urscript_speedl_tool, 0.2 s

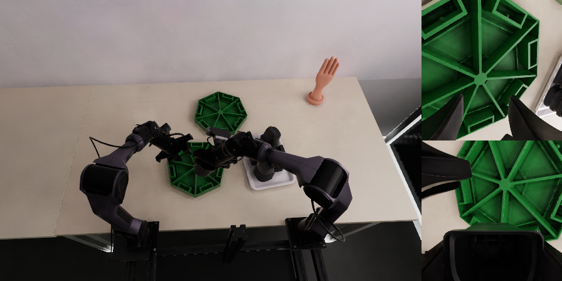R -20 845 399, -45 88 12, 89 45 5, 74. L -110 899 461, 47 88 6, 81 -46 36, 45. Camera 1010, -1 86 50, 100 1 0

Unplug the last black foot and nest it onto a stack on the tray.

speedl(in_tool([0.078, -0.004, -0.036, 0.38, -0.01, 0.62]), a=5) # right
rq_move(109) # right
speedl(in_tool([0.008, 0.024, -0.104, -0.41, -0.14, -0.52]), a=5) # left
rq_move(96) # left
